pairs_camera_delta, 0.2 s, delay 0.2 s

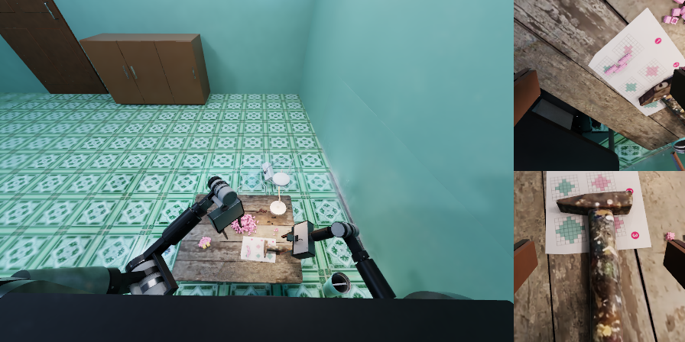R 128 354 837, -61 47 64, 17 -71 68, 74. L -109 279 812, 14 80 59, 75 -48 46, 74. Base. Camera 940, 0 -69 -73

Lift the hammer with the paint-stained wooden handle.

R: position x=-2 y=+2 z=+4 rotation rx=+0.0 ry=-0.2 rz=-0.3 grip=-10 | L: position x=+0 y=+0 z=+0 rotation rx=+0.1 ry=+0.1 rz=+0.0 | base forward=+0 left=+0 turn_left=+0.0
